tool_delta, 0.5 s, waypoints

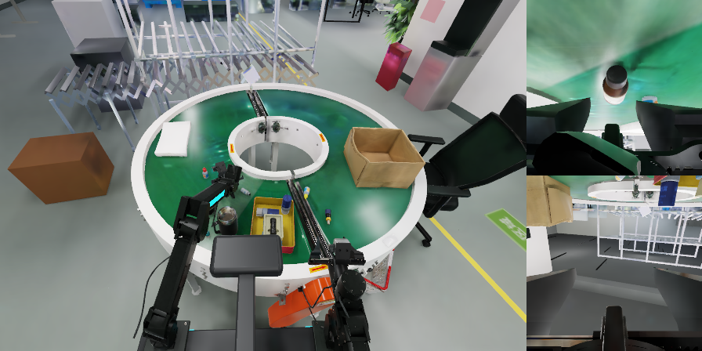R 250 686 370, 3 7 100, -100 3 2, 84. L -171 828 753, -32 63 71, -90 2 -43, 47. Camera 870, 2 72 70, 100 -3 0

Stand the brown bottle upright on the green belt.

R500500500 L514501523500502501468
